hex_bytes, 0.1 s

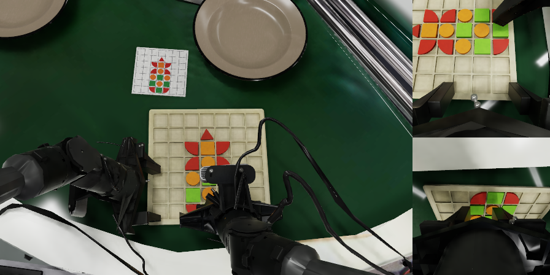R 75 825 199, -6 89 45, -100 -3 -8, 33. L -50 844 223, 51 86 4, 4 3 -100, 76. Camera 865, 5 93 36, 100 -5 0

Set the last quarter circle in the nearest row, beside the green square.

7FF7F781281780D80BA4F8008008007FF80A7FF18A
